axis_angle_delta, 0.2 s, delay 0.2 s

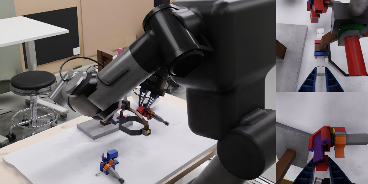R 424 -132 91, 15 41 -90, -96 -16 -23, 22. L 418 42 89, 0 -71 -71, -100 0 0, 14. Camera -554 884 768, 65 -65 -40, -71 -70 0

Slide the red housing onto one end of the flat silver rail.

right position: -0.3 1.5 0.0; rotation: 0.51 0.75 -0.42 8.4; gripper: 0.0
left position: 0.0 0.0 0.0; rotation: 0.70 -0.64 -0.31 0.1; gripper: 0.0
